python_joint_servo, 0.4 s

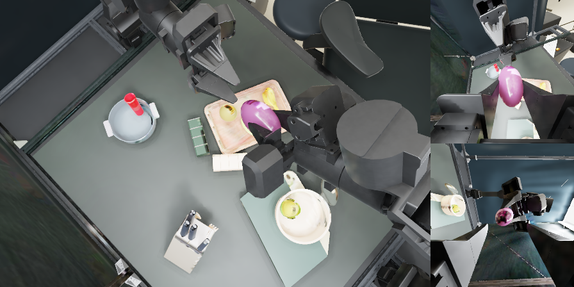R joints 6 63 49 16 2 -90, 21 -74 345, 7 100 3, 1 -3 100, 71. L joints -2 98 114 -52 1 22, 27 -2 349, 4 -80 -59, -94 17 -29, 32. Camera 150 24 756, -12 -13 -98, -70 72 -1
right.servo_j([0.098, 1.101, 0.850, 0.281, 0.031, -1.564])
right.gripper.move(0.071)
left.servo_j([-0.035, 1.708, 1.986, -0.910, 0.015, 0.377])
left.gripper.move(0.032)

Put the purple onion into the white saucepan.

left.servo_j([0.033, 1.604, 1.627, -1.240, 0.013, 0.056])
left.gripper.move(0.000)
